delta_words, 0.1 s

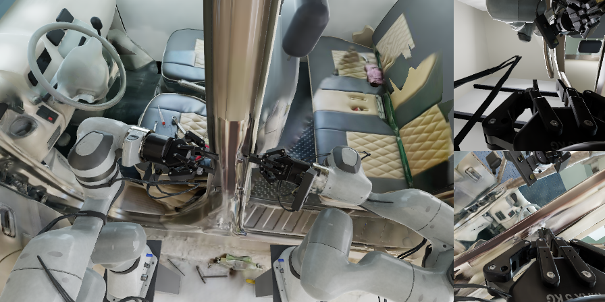R 97 717 383, -94 -2 33, 20 -82 54, 10. L -23 584 297, 96 -1 -27, 27 0 96, 36. Camera 1215, 2 87 49, 100 -2 0

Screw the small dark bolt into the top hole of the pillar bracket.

R left 9 away 3 tipaway 0 close 10 L close 1
